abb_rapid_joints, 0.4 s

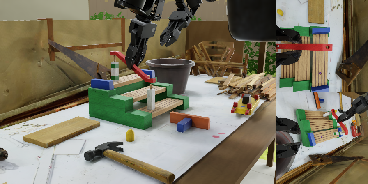R joints -77 -74 87 -105 -48 22 48, 459 -222 238, 16 65 -75, 97 -24 0, 23. L joints -84 43 -102 -120 144 5 75, 409 77 184, 32 -1 -95, -1 -100 1, 20. Camera -233 945 351, 56 -79 -23, -81 -58 0
T_ROB_R: MoveAbsJ [-77.5,-73.9,87.2,-105.0,-48.0,21.6,48.0], vmax, fine, tool0;
T_ROB_R: g_MoveTo 23.3;
T_ROB_L: MoveAbsJ [-84.1,43.1,-101.9,-119.9,143.8,5.1,74.8], vmax, fine, tool0;
T_ROB_L: g_MoveTo 19.7;

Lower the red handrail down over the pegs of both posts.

T_ROB_R: g_MoveTo 24.3;
T_ROB_L: MoveAbsJ [-85.1,42.2,-105.6,-118.8,143.0,3.4,72.3], vmax, fine, tool0;
T_ROB_L: g_MoveTo 3.7;
